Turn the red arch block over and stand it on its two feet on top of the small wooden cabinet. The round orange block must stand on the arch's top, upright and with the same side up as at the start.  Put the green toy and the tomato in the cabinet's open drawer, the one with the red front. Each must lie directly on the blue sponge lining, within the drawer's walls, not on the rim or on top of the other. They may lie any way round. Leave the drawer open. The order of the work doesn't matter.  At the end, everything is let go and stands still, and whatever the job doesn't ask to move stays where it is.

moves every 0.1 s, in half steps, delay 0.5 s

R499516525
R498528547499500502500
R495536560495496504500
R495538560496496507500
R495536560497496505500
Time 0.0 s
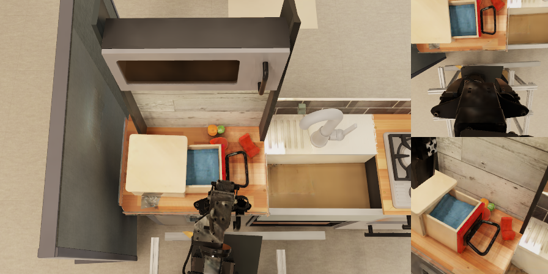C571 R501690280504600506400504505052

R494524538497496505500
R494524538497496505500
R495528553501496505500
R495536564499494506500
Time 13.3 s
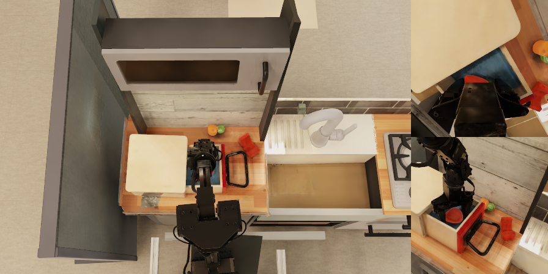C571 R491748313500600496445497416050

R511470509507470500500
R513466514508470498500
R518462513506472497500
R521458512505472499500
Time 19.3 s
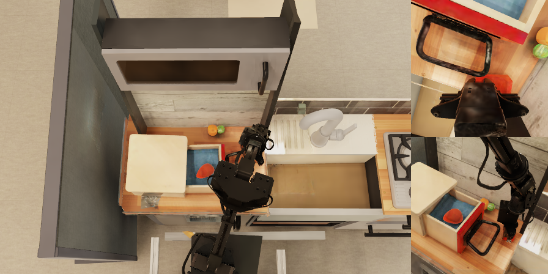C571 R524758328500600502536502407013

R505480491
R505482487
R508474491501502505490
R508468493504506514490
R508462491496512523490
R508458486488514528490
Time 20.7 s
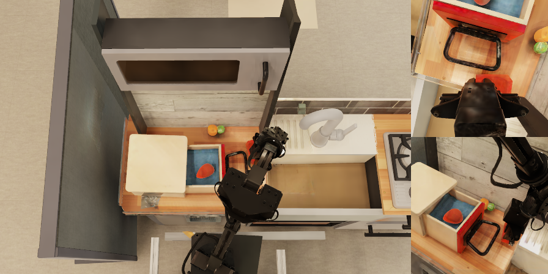C571 R526751322481598495527500404013

hold
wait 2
R501484491489510507490
R501468482478520515490
R500458479476526514490
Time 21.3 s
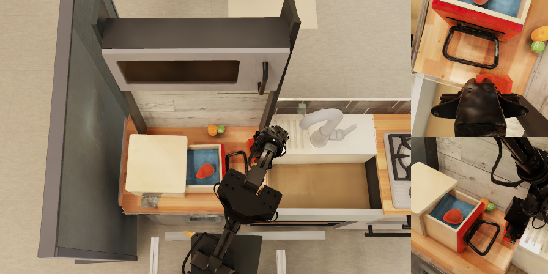C571 R526750323482598496527501404013

R499456474474528513490
R485466470473526514490
R475476467474524517490
R465474468471524518490
R459472474472524516490
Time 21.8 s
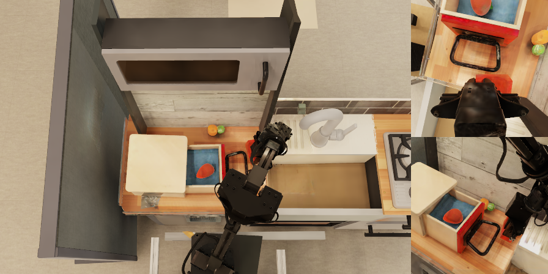C571 R525746320474596487521492403013

R464464486473524514490
R467456493472524516490
R467456497472524516490
R467458502473524514490
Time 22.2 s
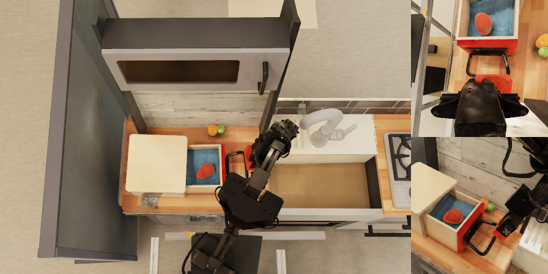C571 R522739315460588475506475403013

R462464501473524514490
R460472498473522514490
R454478496472520516490
R450480499469522517490
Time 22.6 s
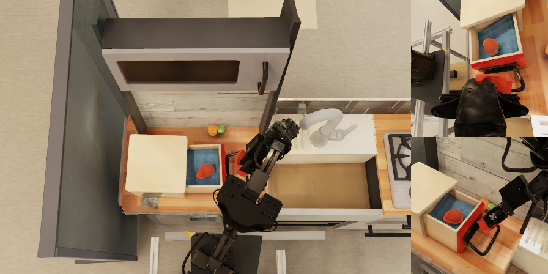C571 R514731311444576466493455411013

R448484498469522517490
R446490497469522517490
R446496497470522515490
R445500498470524515490
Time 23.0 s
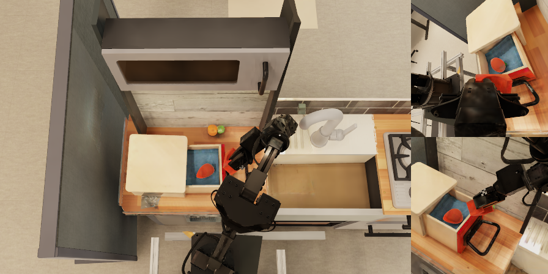C571 R507724312430562465484439423013

R448504498469522514490
R449508496468520516490
R448510498468522516490
R451512497469522514490
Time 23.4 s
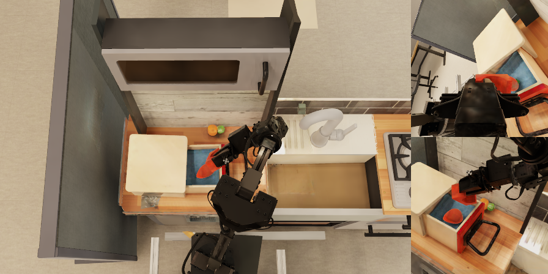C571 R496720313417546468481423439013

R467510497480514507490
R471512497480512507490
R471512497479514509490
R472516496477512508490
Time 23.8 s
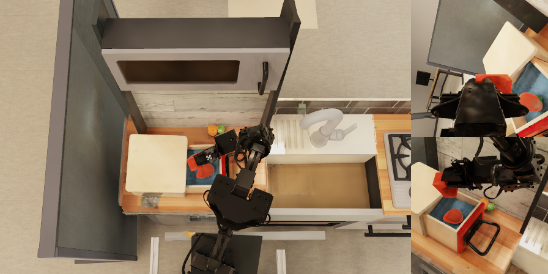C571 R486719313408529474484411458013

R481514496481510505490
R488516497480510507490
R489518498479514509490
R488520497476514509490
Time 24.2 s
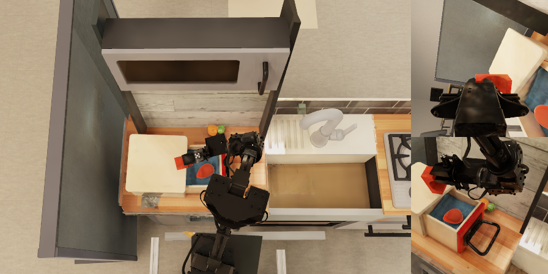C571 R479719313403519482487405470013

R490516497481510505490
R495518497477514508490
R499520497470522512490
R500518496476514509490
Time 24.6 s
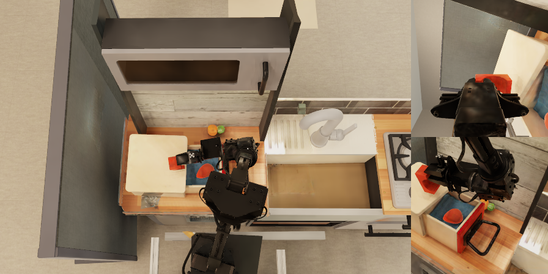C571 R476720313401512488491402480013

R500512496487504502490
R501508498491502499490
R499508497493502500490
R501508498494502499490
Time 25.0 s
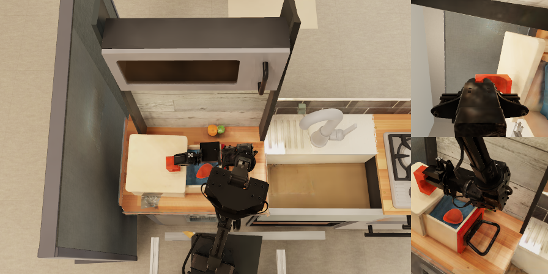C571 R474722313400504497496400492013

R501506498494502499490
R501506498
R499504497
hold
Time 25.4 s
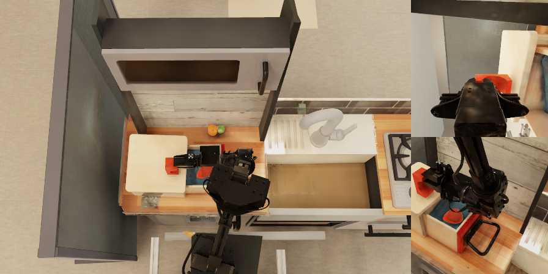C571 R474723313400501500499400498013

hold
hold
R500500500499500502514
R500500500500500500509
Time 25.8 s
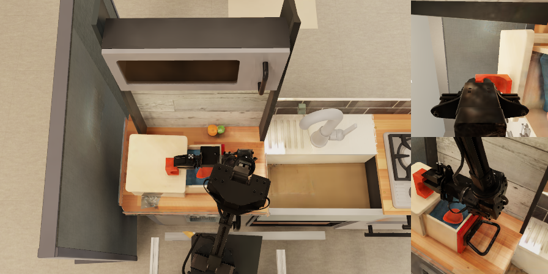C571 R474724313400501501499400500013

R500500500500500500506
hold
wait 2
R503498502506488490500
R507496504514478480500
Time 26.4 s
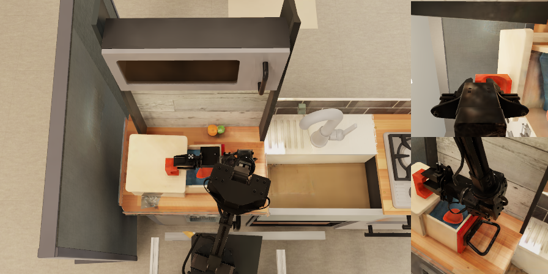C571 R474724313400501501499400501022

R511494504520472474500
R513492505519472472500
R514492504519472472500
R515492502520472470500
R513492501522472471500
R514492499521472473500
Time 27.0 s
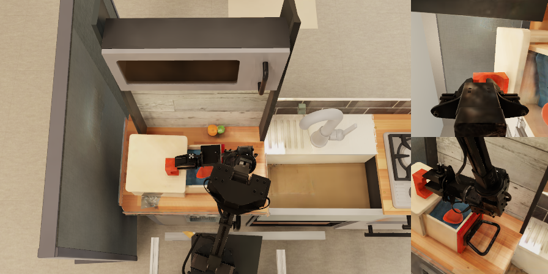C571 R475725313401508493492400499021

R505492499519472472500
R497492498519472472500
R488492500521472473500
R487494502519472472500
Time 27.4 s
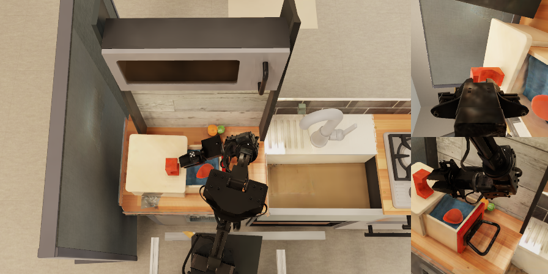C571 R478724313407528477475404485021

R487494502519472472506
R485494503518472473506
R485494503518472473509
R484494504521470473506
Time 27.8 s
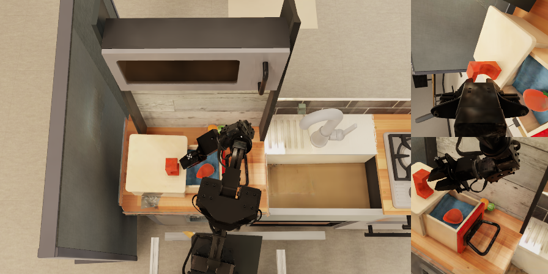C571 R479724312420548464462413469021

R485492503521470473508
R484492504521472473505
R484492504520472474512
R485490505520470474510
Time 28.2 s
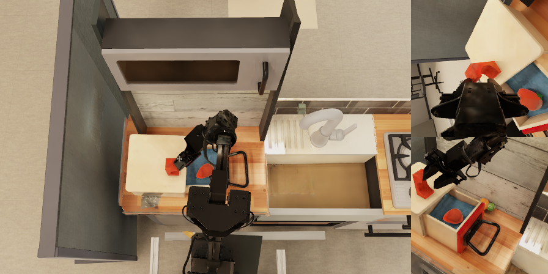C571 R477724311438565456454425453028

R486490504520470474506
R484490504520472474500
R484492504520472474500
R484492504520472474500
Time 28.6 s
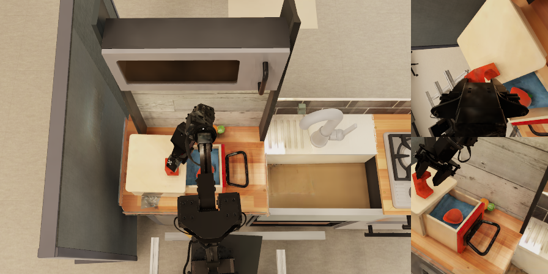C571 R474725312462580453452440436038

R483490502520472474500
R482490503520472474500
R487496499517470475500
R492500493517470475500
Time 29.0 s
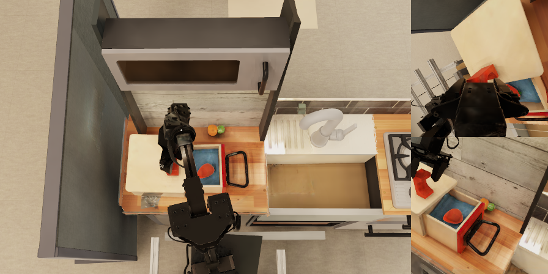C571 R471724312487589457456456422046

R501502494517472475500
R506504494517472475500
R509506496517472475500
R508506498517472475500
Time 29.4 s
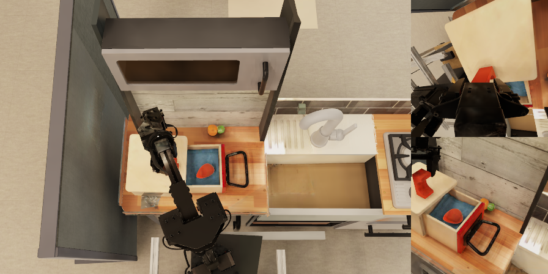C571 R469724312512593467466473410046

R504502498511482485500
R502502501507488488500
R505504503509484484500
R504510500507482483500
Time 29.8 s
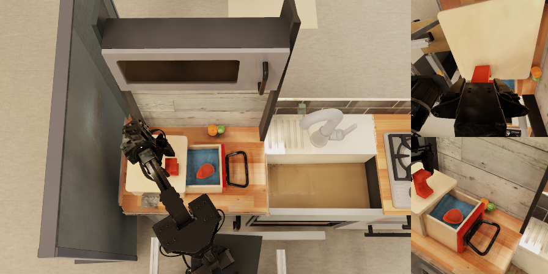C571 R469726311535592482481488403046

R501508498504488489500
R499500502503494495500
hold
hold
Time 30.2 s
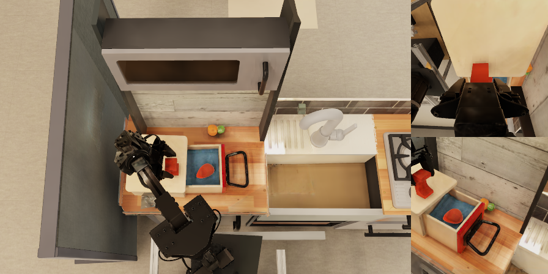C571 R471727311547588493492497400046

hold
hold
R500500500501498498460
R498500499500498500460
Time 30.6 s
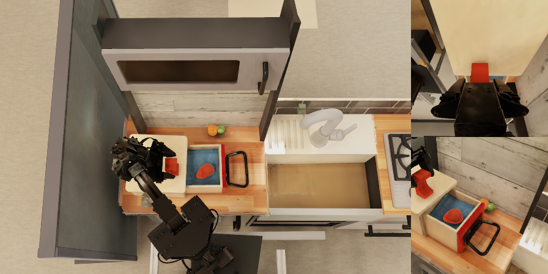C571 R471727311552585499498500400046

R498500499502500501468
R500500500502500501471
R500500500500500500471
R500500500500500500471
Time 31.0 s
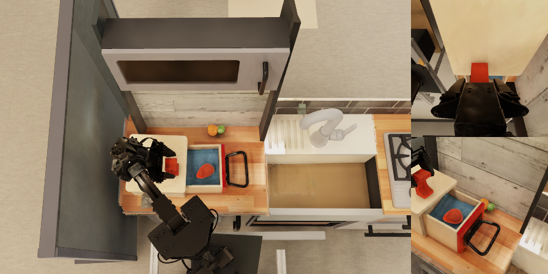C571 R471727311553585500499501400039

R500492500511510509490
R500486500520520517490
R499484502527524521490
R501484503527524521490
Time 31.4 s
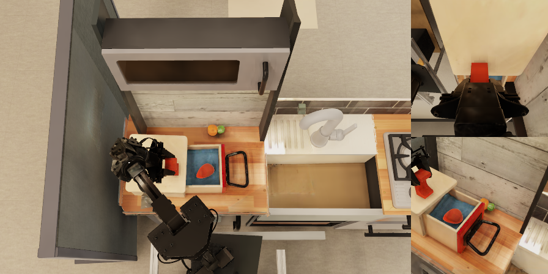C571 R471727311553585500499501400030

R503480502527522521490
R504478505530522520490
R501480503530522520490
R497480501529522522490
R493484500529520522490
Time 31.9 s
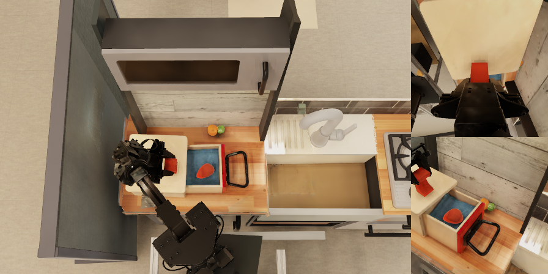C571 R471726312546588507488515402030

R491486499527522521490
R491494499527522521490
R488500500527520521490
R491502499526520522490
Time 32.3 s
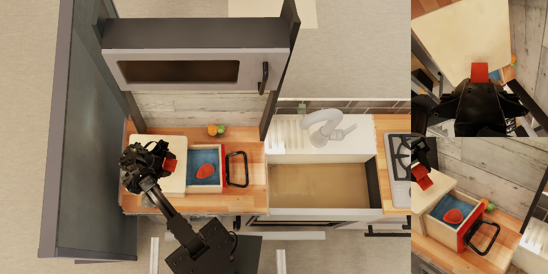C571 R470724312535592519468531410030

R491504499526520522490
R492504502525520521490
R490504501525520521490
R492504502525520521490
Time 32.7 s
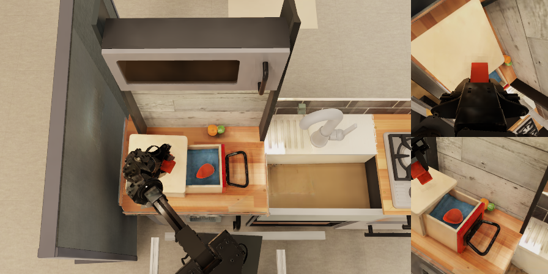C571 R468723312526591532448541425030

R493504500525518521490
R493510500525520521490
R493514500524522523490
R495514501522522522490
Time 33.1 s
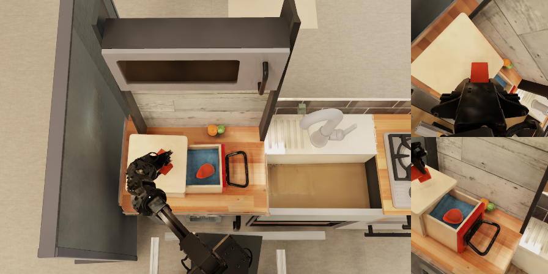C571 R466725312518587545430544443030

R497512501520520521490
R501512503521522519490
R505514503522524518490
R503514502522522518490
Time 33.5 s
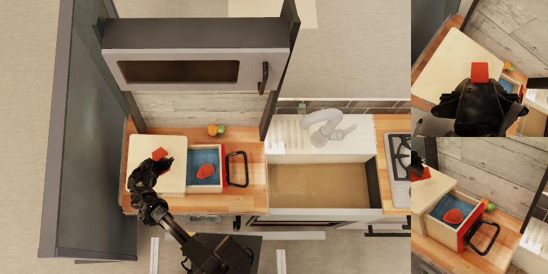C571 R465727313513580559415540464030

R503512502522522518490
R503512502521524519490
R503512502521524519490
R503510502522522518490
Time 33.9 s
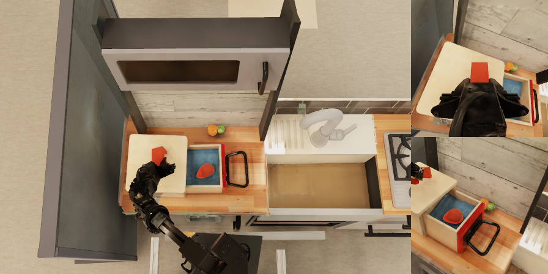C571 R464728314510571570405527486030

R504510500522524518490
R504506500514514508490
hold
hold
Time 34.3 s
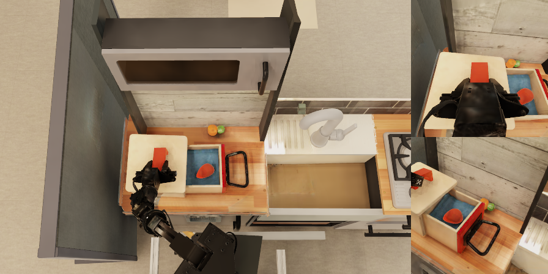C571 R464731314511561578401511506030

hold
hold
R502500501500502500517
R502500501500500500517
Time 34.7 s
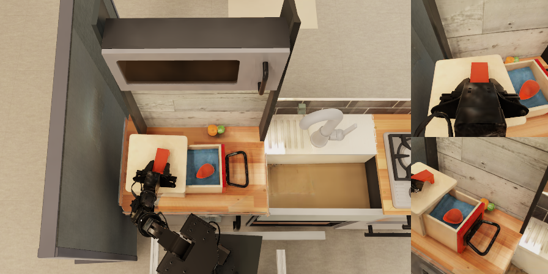C571 R464733314515554583402499519030

R502500501500500500514
hold
hold
hold
hold
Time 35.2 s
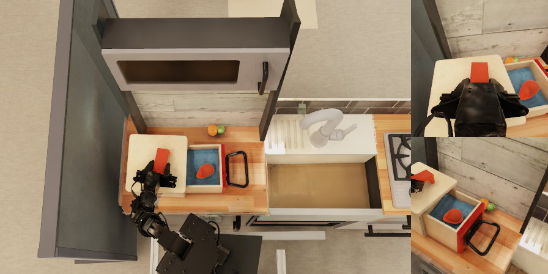C571 R464733314516553583402500519038

R498492508495502504500
R499486513491504508500
R502480517487504511500
R498474520484504512500
R498468520483504513500
R496464519484504512500
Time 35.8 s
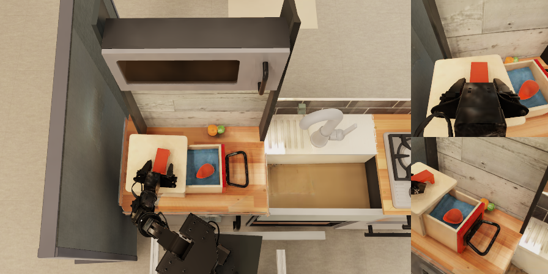C571 R464733314516554583402500518045

R503458523486506513494
R510456527486504513494
R531474534482506511488
R543490541483506509491
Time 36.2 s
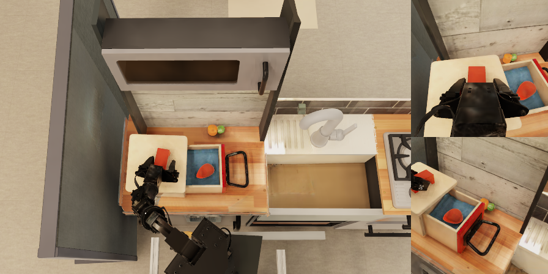C571 R466732316516564575402501521045

R555504545486506508495
R555510545487506506500
R548510541490506506500
R545520542491506504500
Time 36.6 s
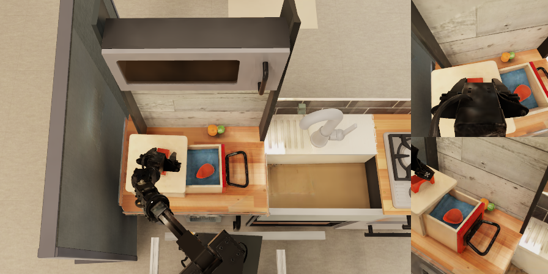C571 R468726320515574565403500524038

R541526545491504504500
R545534549488506505500
R528520535495504504500
R517530531494504503500
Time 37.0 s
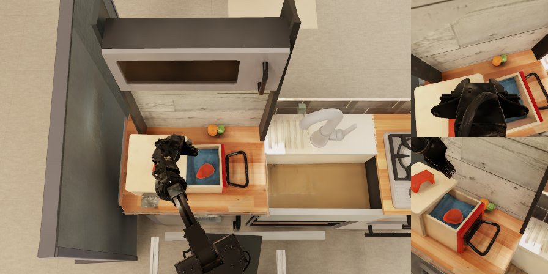C571 R478727328514582556404498527032

R511542532491504504500
R510548534489504503500
R515540522487504502500
R512530516489504503500
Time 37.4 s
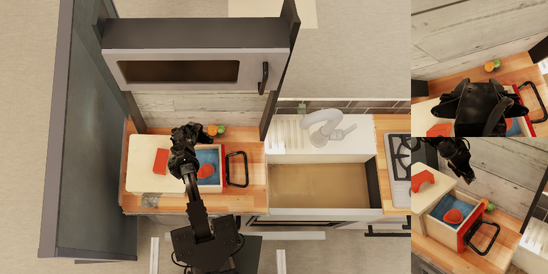C571 R487733335515586548405499531032

R512528511489506503500
R508516507493504500500
R510510503
R511508504500498500500
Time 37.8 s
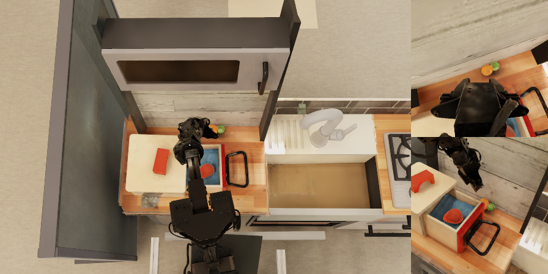C571 R490741340515590541406500534032

R511510504
R511510502502498501500
R507506504
R510504503
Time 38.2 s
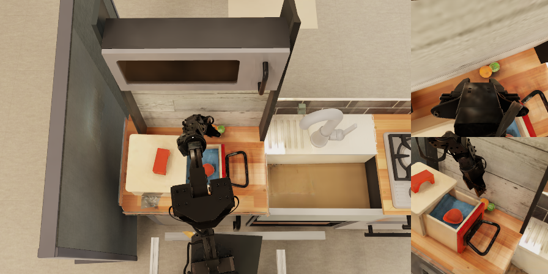C571 R491746342515592535407501536032

R512506500502500501500
R509504501
R504502500
hold
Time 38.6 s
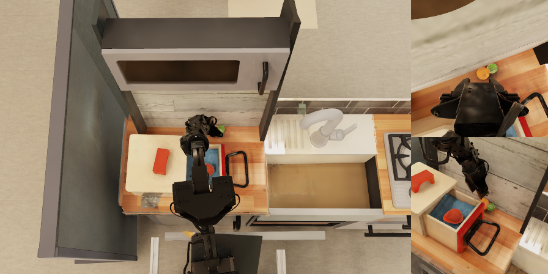C571 R493748342515592535407501536032

hold
hold
hold
hold
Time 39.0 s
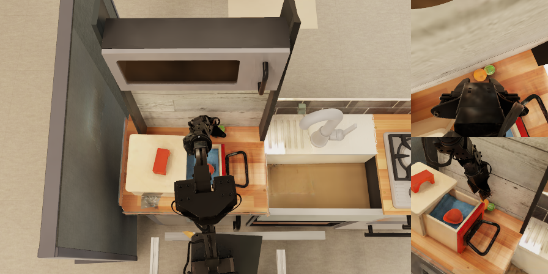C571 R495748342514592536407500536032

R503516506
R503530511
R505532512
R503524511503502499500
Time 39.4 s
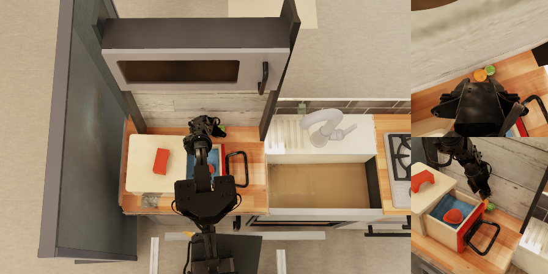C571 R495748343514592536407500536032

R502512513
R499508509
R499510509
R499512509
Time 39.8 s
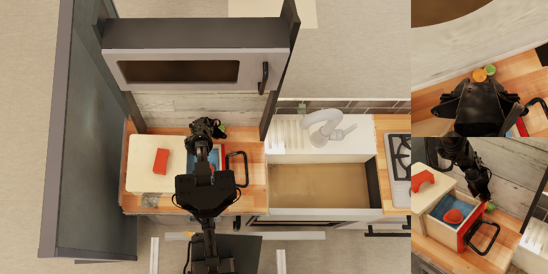C571 R495753342514593535406501535032

R501510510
R501510510
R502506508
R500502507
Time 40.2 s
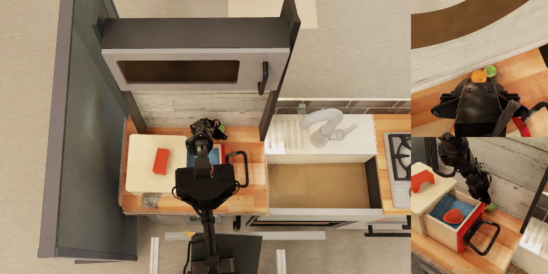C571 R496757343514592535406501535032

R499498506
R500496507
R499496506
R499496506
